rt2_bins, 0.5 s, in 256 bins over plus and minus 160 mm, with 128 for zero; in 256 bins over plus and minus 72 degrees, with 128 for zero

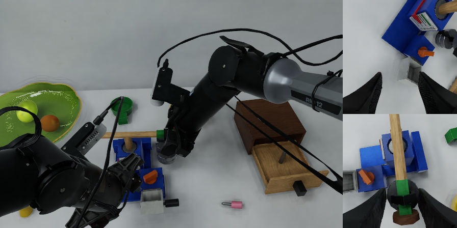R 372 34 86, 8 49 -87, 99 -14 1, 44. L 246 112 92, 34 -22 -91, 61 -69 39, 49. Camera 8 25 540, 69 0 -72, -3 -100 -3

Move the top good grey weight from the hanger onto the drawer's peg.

0 127 120 128 128 128 128 155 128 128 128 128 128 128 127
